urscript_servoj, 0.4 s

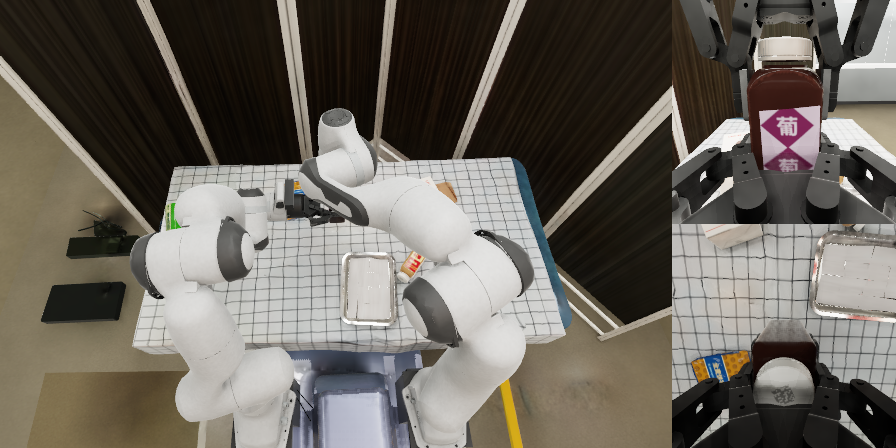R joints 48 5 -21 -113 4 119 69, 514 20 287, 0 4 -100, -100 -2 0, 46. L joints 16 21 -15 -127 -85 97 102, 514 13 242, 2 -100 -6, -100 -2 0, 45. Camera -118 13 1253, 49 1 -87, -3 -100 -2
servoj([0.8292, 0.0924, -0.3648, -1.9746, 0.0716, 2.0818, 1.1989]) # right
rq_move(118) # right
servoj([0.2810, 0.3607, -0.2663, -2.2244, -1.4846, 1.6973, 1.7830]) # left
rq_move(119) # left

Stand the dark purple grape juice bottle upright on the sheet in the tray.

servoj([0.8251, 0.1129, -0.3689, -1.9210, 0.0421, 2.0263, 1.2063]) # right
rq_move(238) # right
servoj([0.2867, 0.3983, -0.2748, -2.1951, -1.5117, 1.6555, 1.7922]) # left
rq_move(237) # left
